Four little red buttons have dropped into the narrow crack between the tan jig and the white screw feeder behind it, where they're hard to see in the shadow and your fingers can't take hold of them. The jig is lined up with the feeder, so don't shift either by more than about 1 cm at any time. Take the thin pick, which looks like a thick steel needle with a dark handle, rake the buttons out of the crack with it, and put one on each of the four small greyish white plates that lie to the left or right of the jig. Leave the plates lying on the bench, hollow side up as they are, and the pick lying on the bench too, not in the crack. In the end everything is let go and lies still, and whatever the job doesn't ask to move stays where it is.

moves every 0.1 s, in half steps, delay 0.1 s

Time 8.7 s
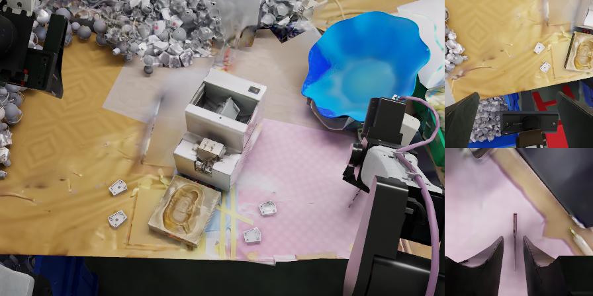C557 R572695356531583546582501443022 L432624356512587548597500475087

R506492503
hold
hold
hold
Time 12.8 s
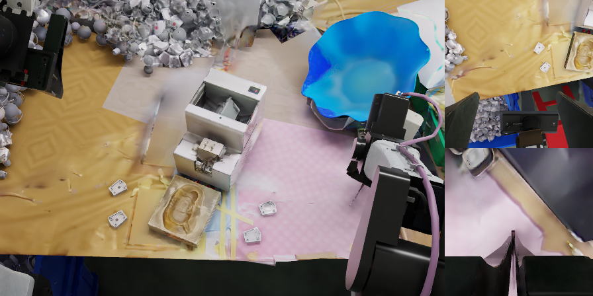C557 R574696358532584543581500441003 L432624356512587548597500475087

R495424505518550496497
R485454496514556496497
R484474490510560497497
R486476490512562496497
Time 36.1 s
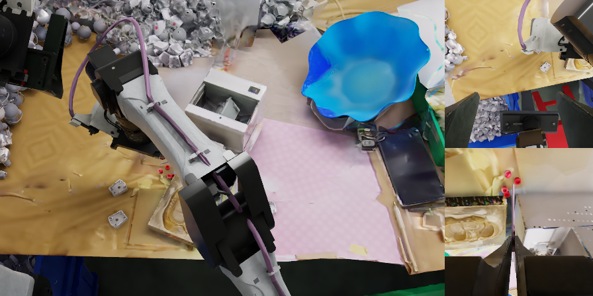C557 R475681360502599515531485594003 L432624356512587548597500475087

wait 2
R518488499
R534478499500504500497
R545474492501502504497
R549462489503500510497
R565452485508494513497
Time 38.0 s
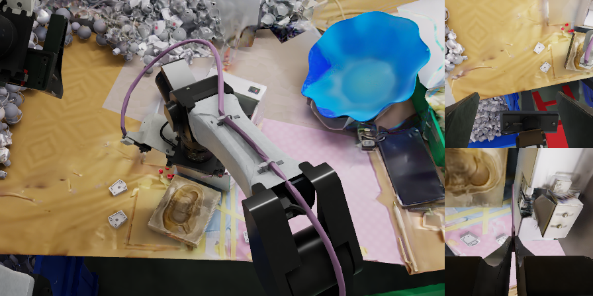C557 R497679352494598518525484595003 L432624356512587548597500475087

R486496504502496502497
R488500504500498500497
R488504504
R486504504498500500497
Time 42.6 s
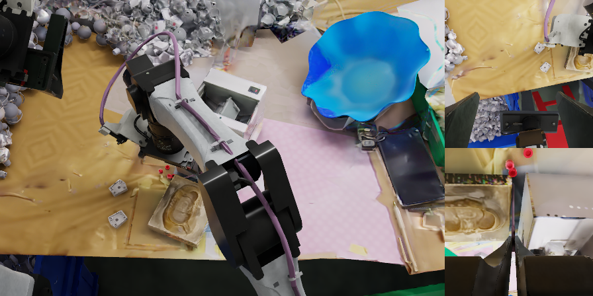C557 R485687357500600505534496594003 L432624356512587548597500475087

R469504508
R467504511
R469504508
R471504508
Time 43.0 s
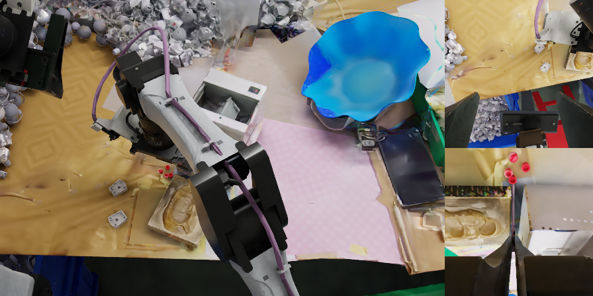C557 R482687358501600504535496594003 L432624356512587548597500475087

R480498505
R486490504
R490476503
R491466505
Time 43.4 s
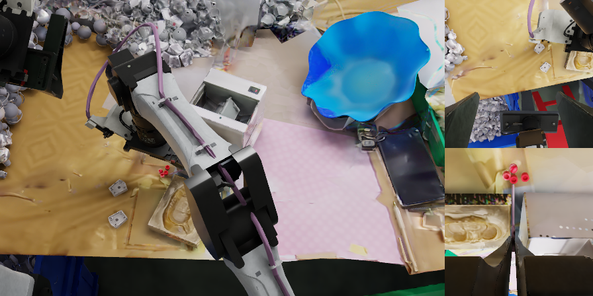C557 R479686359501600503535497594003 L432624356512587548597500475087

R491466507
R491472507
R495486505
R494496503
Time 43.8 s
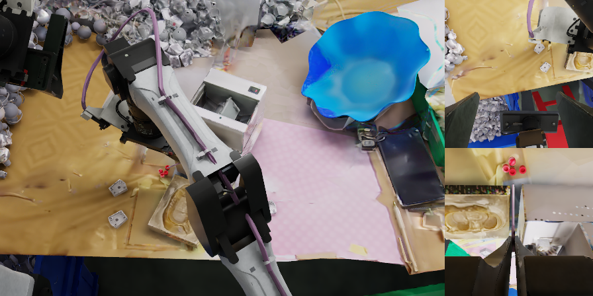C557 R479681360501600503535497594003 L432624356512587548597500475087

hold
hold
hold
R510490501502504502497
R525480505505506503497
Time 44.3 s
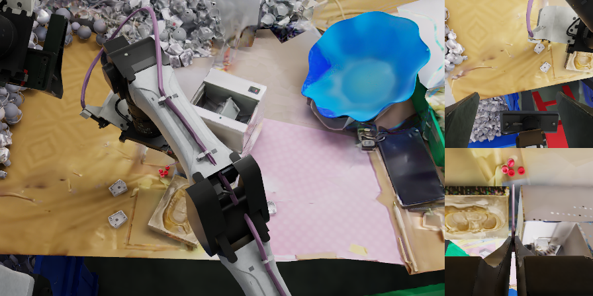C557 R478681360501600504535496594003 L432624356512587548597500475087

R539470490507506507497
R546444483516508512497
R560426465521512519497
R566428450523516523497
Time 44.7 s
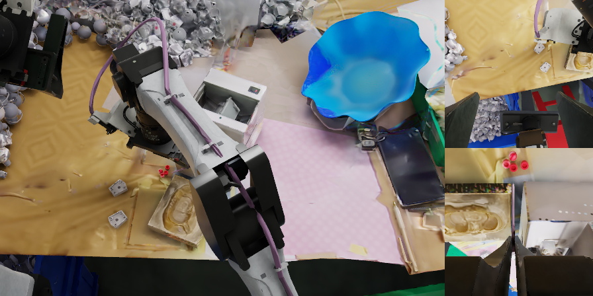C557 R482682358499600505537496593003 L432624356512587548597500475087

R558448449517516520497
R557468444513518518497
R556486438513518518497
R564492424513520520497
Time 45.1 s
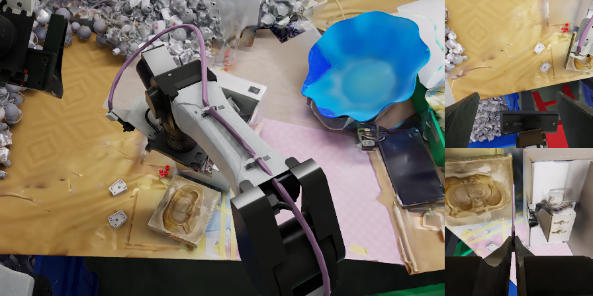C557 R490676350489598516545490589003 L432624356512587548597500475087

R547482447510516517497
R550486455510516517497
R556498456515516518497
R575508441513518520497
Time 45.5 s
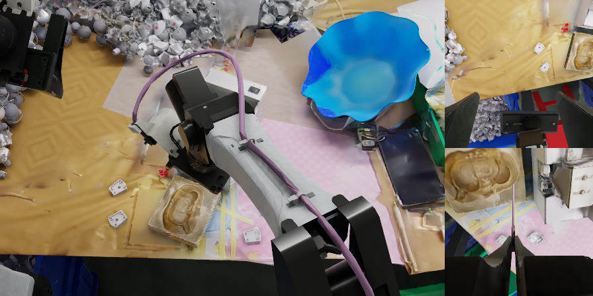C557 R498676342481595524553489584003 L432624356512587548597500475087

R556498456510514517497
R556500470513514518497
R565512477515516520497
R577518473515518520497
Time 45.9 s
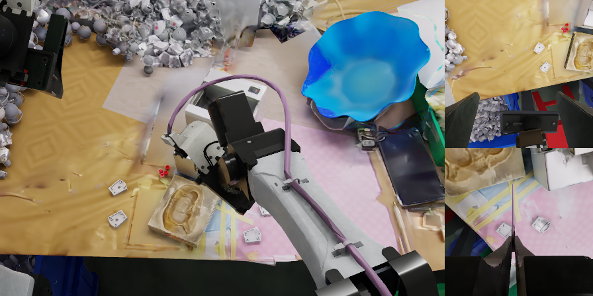C557 R508677336475591532561489578003 L432624356512587548597500475087

R578516483515516520497
R576518493517512522497
R572520498517510522497
R570526496515508522497
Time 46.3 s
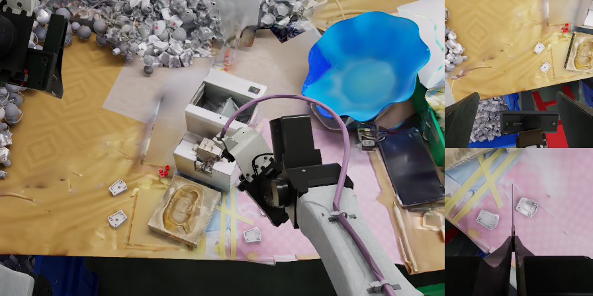C557 R522681336471585543573491568003 L432624356512587548597500475087

R566530497513508522497
R564534495513508522497
R564532497516508524497
R564534499516510526497
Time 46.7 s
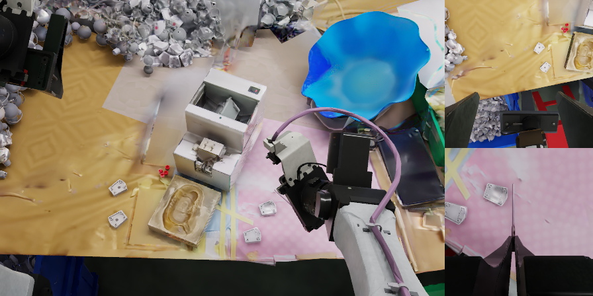C557 R535685338467578553580494560003 L432624356512587548597500475087

R556532496514508524497
R544530494513506522497
R534526495513504518497
R527524494510502517497
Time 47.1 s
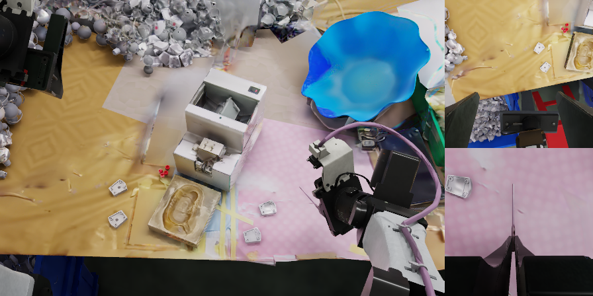C557 R547690340464570562586499552003 L432624356512587548597500475087

R521522491508502515497
R511516490508500511497
R503516492507498507497
R499518494507496505497
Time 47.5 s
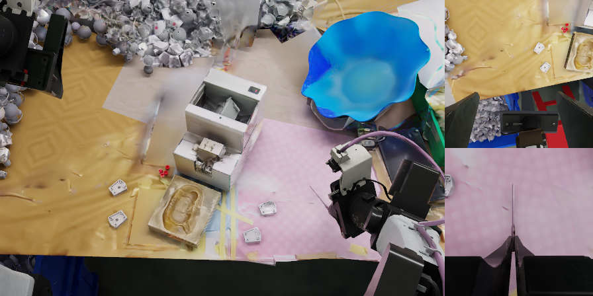C557 R552692341461564566587502549003 L432624356512587548597500475087

R499520494
R499522492
R501518492
R501518492
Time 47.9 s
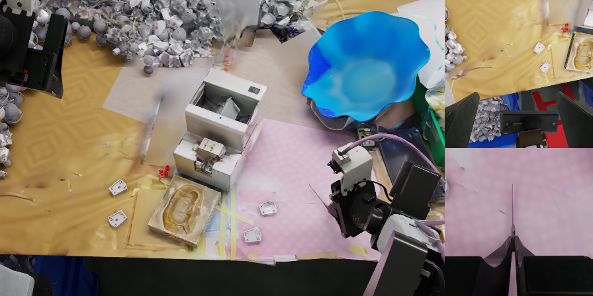C557 R552695342459563567586503550003 L432624356512587548597500475087

R503518494504500499497
R503514492
R498510486
R498508484
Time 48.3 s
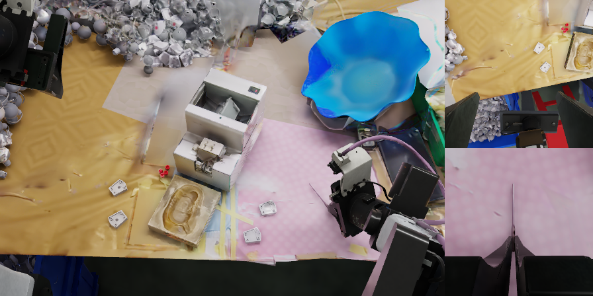C557 R552696343460562567586501550003 L432624356512587548597500475087

R498506486
R498506486
R500506486
R501504490
R501498496
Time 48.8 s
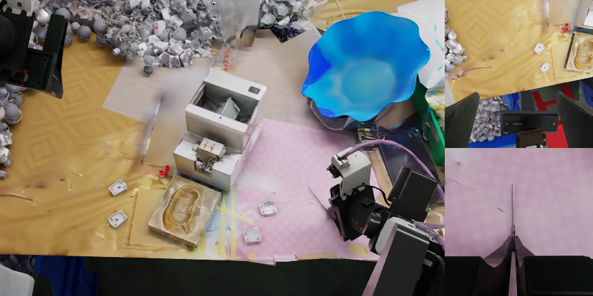C557 R552697342459562567587503550003 L432624356512587548597500475087

hold
hold
hold
hold
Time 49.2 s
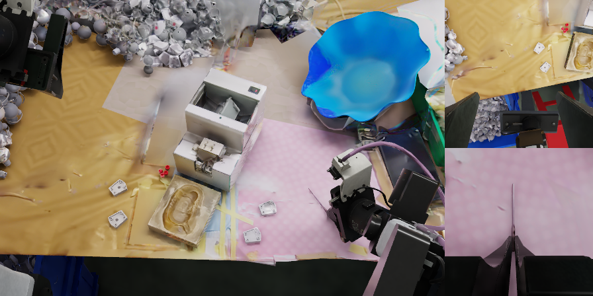C557 R552697341459561567586502550003 L431624356512587548597500475087

hold
hold
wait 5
R502500500500500500517
R502500502500500500517
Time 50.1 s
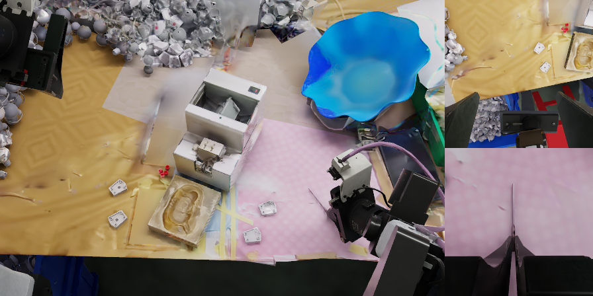C557 R552697341459561568586502551005 L431624356512587548597500475087

R500500502500500500513
hold
hold
hold
R505472509504500497500 L504508499502506498460
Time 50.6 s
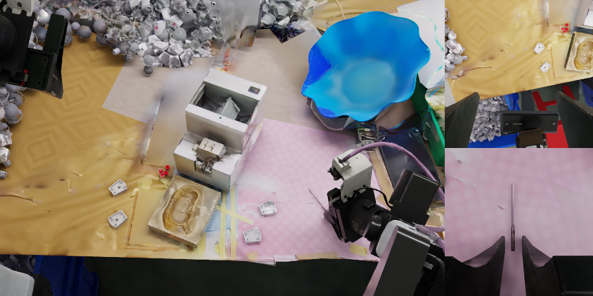C557 R552697341459561568586502550019 L431624356512587548597500475087

R509446519509500495500 L506514497501510496460
R509416521507504493500 L518530496503524494460
R509400519505506491500 L528538496505536489472
R511398507499516492500 L534540495507542489481
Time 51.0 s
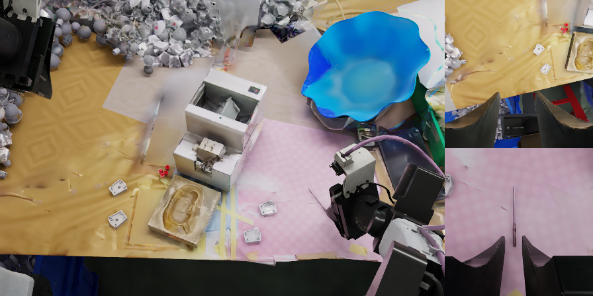C557 R552690341460562568587501549019 L432628357516586548595499470033

R512402500495522495500 L534540495506544487495
R514410498494526497500 L534534495505542489500
R518410496494528497500 L534532495507540489500
R519410491492532497500 L534532497507540489500
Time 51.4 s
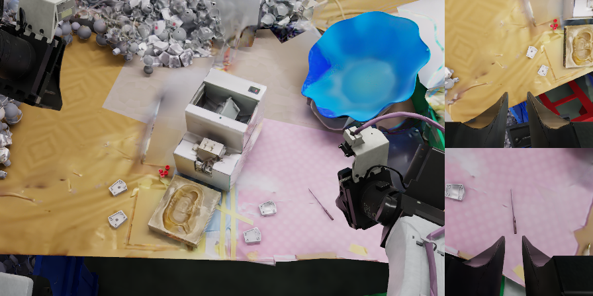C557 R554676338468566568591501541019 L436635357528585545588496452021

R519408491492532497500 L533532493506540487500
R521404493491534495500 L534538497504542487500
R521404491489534495500 L534542499502542488500
R521408491491534495500 L535546501502542486500
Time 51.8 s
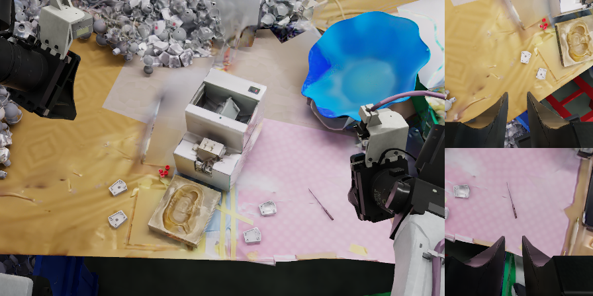C557 R556663334479572566596504526019 L440642357539583539578493437021

R525408490489536495500 L536548501502544486500
R525408488486538498500 L538552501502546486500
R523420493488534498500 L536542499502540486500
R528426496488534498500 L538540499504540485500
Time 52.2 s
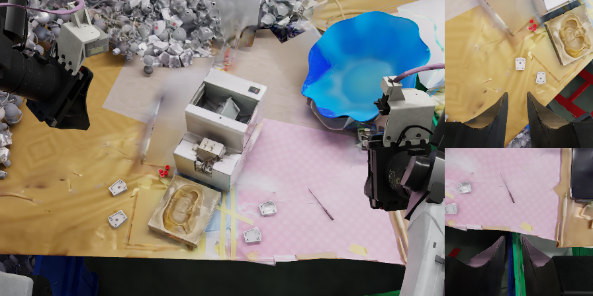C557 R558648330491577563599504510019 L444649358550581531564490424021

R527430490484536498500 L540540498504542485500
R529428492488536498500 L538542497504542485500
R529422492489536495500 L542544496504544485500
R527422490487536496500 L546544496506548483500
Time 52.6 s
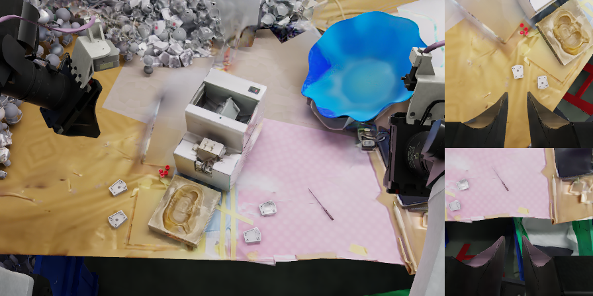C557 R561636326501583556600504493019 L447656358558578523549489414021

R525432494489532495500 L544540494504544483500
R520454501492526497500 L546544494506548483500
R515472504492522501500 L550550495507552481500
R509488507494514501500 L554550498509556479500
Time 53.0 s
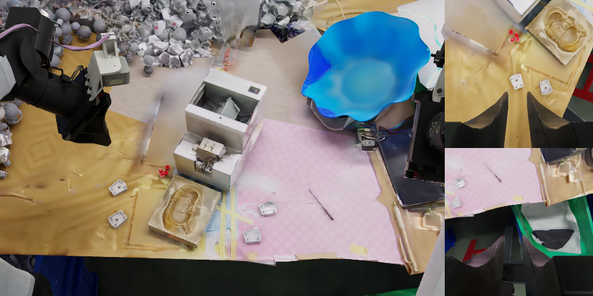C557 R564625323509586550598502479019 L451663358565575511530488405021

R508494511496510501500 L555544504511558478500
R503498510498506500500 L551544503513558478500
R503498510 L549544505515558478500
R501498510 L544544510517558475500
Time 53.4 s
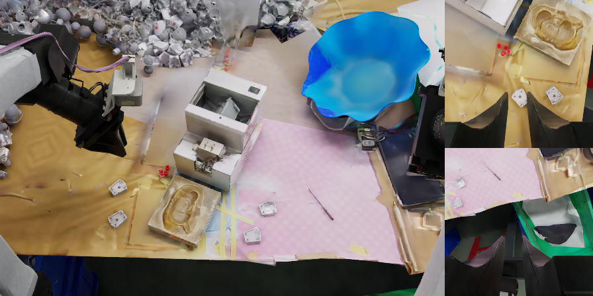C557 R565625323510587548597503475019 L456673358570571494504487401021

R501498510 L542546512517558475500
R501500508 L540550513517556475500
R501500504 L540546513517552475500
L534530511515538480500
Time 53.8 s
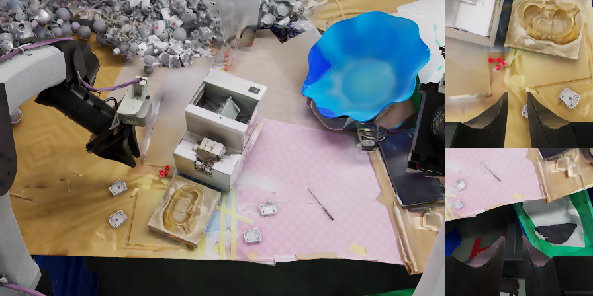C557 R565624324510587547597503474019 L460683359571566475476489404021

L532522516516526482500
L532516516512518484500
L532518514508514487500
L530518512507510489500
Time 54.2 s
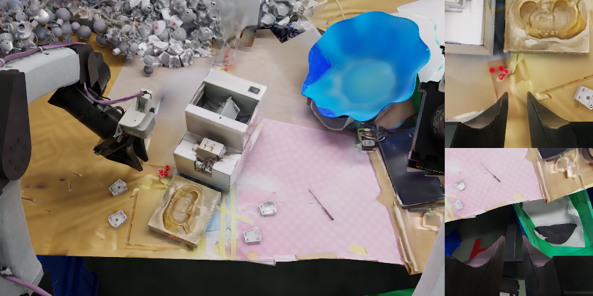C557 R565624324511587547596502474019 L462688360570564468462495407021

L528514510505508489500
L526512511505506489500
L523512507503504492500
L523512503501502492500
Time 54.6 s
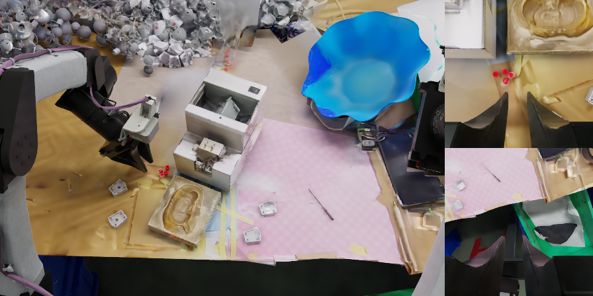C557 R565624324511587547596502474019 L464691361570564467459498409021

L522512497497500492500
L519510493495500493500
L517510490493500493500
L516508488493500493500
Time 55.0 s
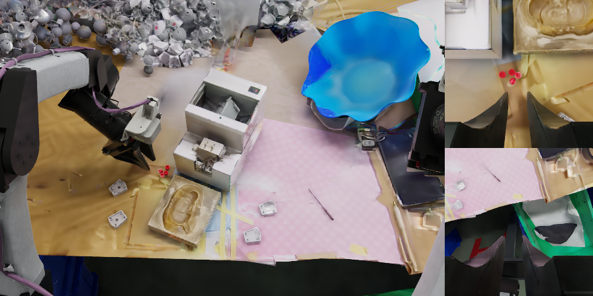C557 R565624324511587547596502474019 L465692363570565469458501409021

L516508488493500493500
L516508488491500493500
L516506488491500493500
L513506490493500495500
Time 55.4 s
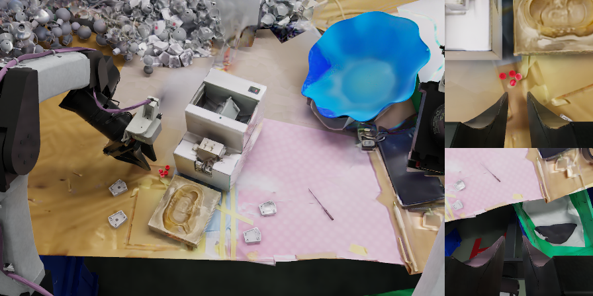C557 R565624324511587547596502474019 L465693362570564468458501409021

L507500493
L503500495
hold
hold
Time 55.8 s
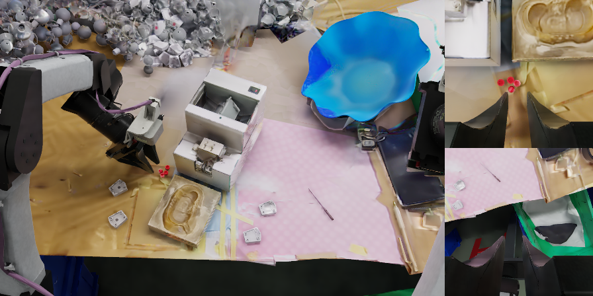C557 R565624324511587547596502474019 L467693361572562467458500409021

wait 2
L500506502
L501512504
L501516508
L501510508
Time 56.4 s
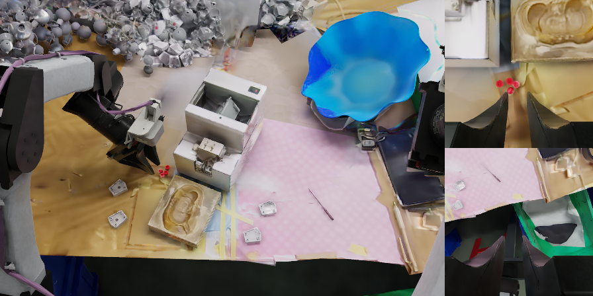C557 R565624324511587547596502474019 L467694361572561466458499409021

L501504508
L501498508
L501498508
L501498508
L501498508
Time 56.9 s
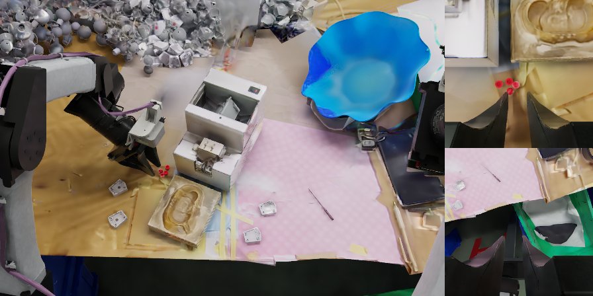C557 R565624324511587547596502474019 L467695361571561466458498409021

L501498506
L501498506
L501498506
L499498504
L499498504
L499498504
L499498504
L499498504
L501498504
L499498504
L499498504
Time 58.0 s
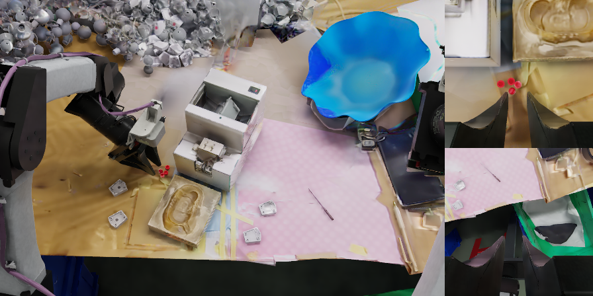C557 R565624324511587547596502474019 L467696362572561466458499409021

hold
hold
hold
hold
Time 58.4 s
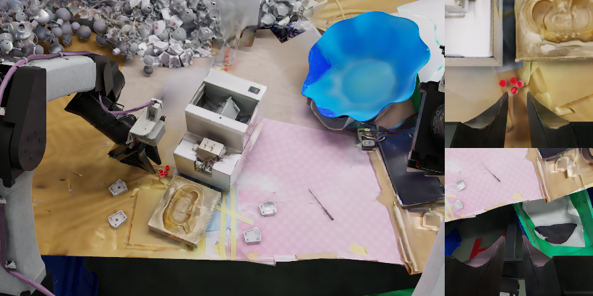C557 R565624324511587547596502474019 L467695362572561467458499409021

L502504502
L505508505
L507512507
L506512503
L506510499
L504506499
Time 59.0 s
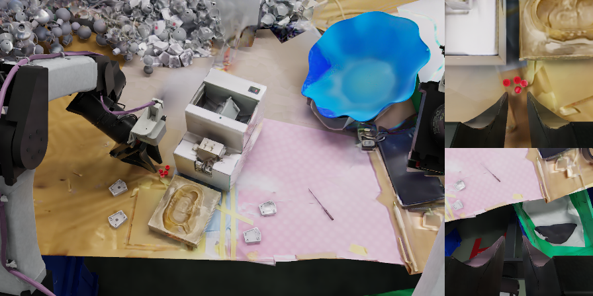C557 R565624324511587547596502474019 L467696363572562467458500409021

L504504499
L504504497
L504504497
L504504497
L502504498
hold
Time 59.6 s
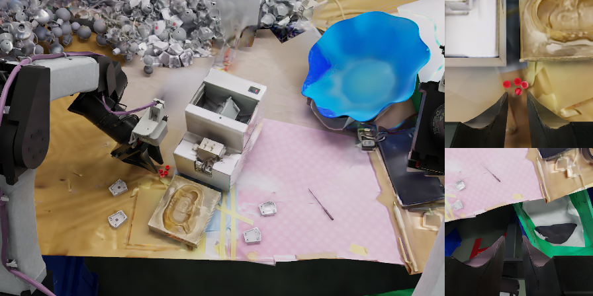C557 R565624324511587547596502474019 L468697363571562467458500409021

hold
hold
L500504498
L499508496496500501500
L499510494
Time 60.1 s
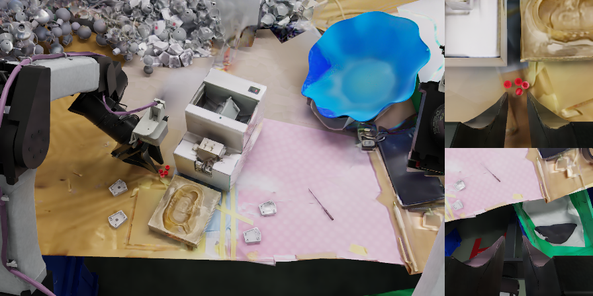C557 R565624324511587547596502474019 L468697363571562467458500409021

L499512494
L499508494496500501500
L499510494
L499512492494500501500
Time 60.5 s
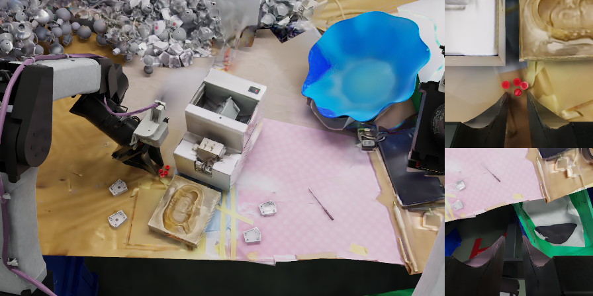C557 R565624324511587547596502474019 L468698363571561466458498409021

L500500500500500500500
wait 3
L500500500500500500485
L500500500500500500485
L500500500500500500493
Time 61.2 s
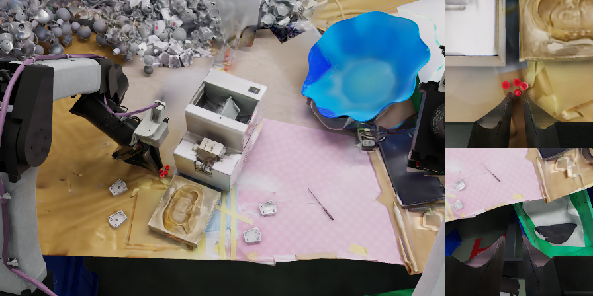C557 R565624324511587547596502474019 L468698363571561466458498409007

hold
L500500500500500500505
L500500500500500500505
L500500500500500500505
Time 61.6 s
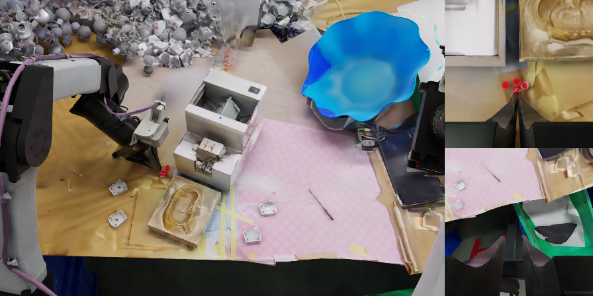C557 R565624324511587547596502474019 L468698363571561466458498409001

L501480504506500499500
L501462508510500499500
L493452507508498499500
L485440506508496499500
L467442495508488499500
L451448483506480499500
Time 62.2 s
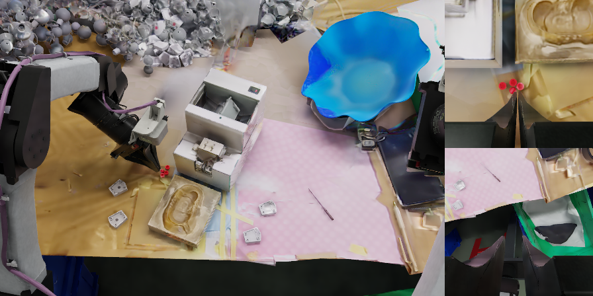C557 R565624324511587547596502474019 L468695362571561466459497409001

L429462466504468499500
L422478463502460500500
L443484470500468500500
L452486472498472498500
